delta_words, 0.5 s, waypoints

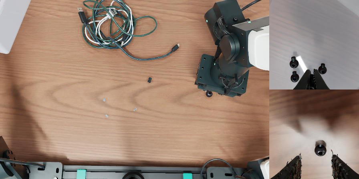R 172 642 221, -4 100 3, 97 4 -25, 35. L -433 607 487, -4 99 14, 95 -1 32, 6. Camera 685, -1 95 32, 100 1 0

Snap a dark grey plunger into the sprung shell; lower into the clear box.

R right 6 down 11 near 11 tipnear 3 tipright 2 open 1 L left 12 down 31 away 9 tipnear 1 ccw 2 close 6
